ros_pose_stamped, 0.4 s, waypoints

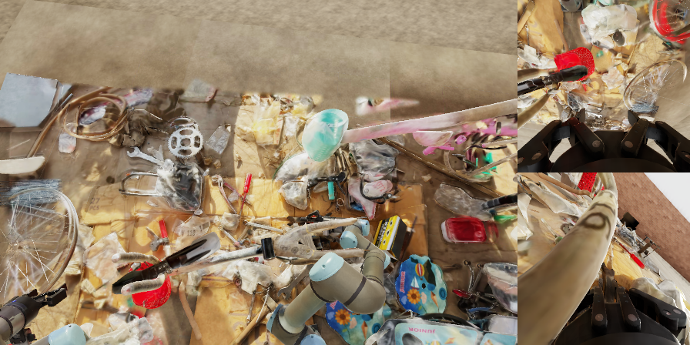R 546 -420 35, 37 80 -47, 82 -4 57, 22. L 381 513 568, 45 -3 -89, 3 100 -2, 87. Camera 235 -127 1615, 37 -7 -93, -19 -98 0
right_pose: {position: {x: 0.5457, y: -0.4200, z: 0.0353}, orientation: {x: -0.518, y: -0.683, z: -0.503, w: 0.110}}
right_gripper: {position: 0.0219}
left_pose: {position: {x: 0.3808, y: 0.5130, z: 0.5678}, orientation: {x: 0.014, y: 0.972, z: -0.014, w: 0.232}}
left_gripper: {position: 0.0872}

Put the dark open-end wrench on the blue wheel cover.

right_pose: {position: {x: 0.5477, y: -0.4210, z: 0.0349}, orientation: {x: -0.519, y: -0.683, z: -0.503, w: 0.109}}
right_gripper: {position: 0.0000}
left_pose: {position: {x: 0.3808, y: 0.5130, z: 0.5678}, orientation: {x: 0.014, y: 0.972, z: -0.014, w: 0.233}}
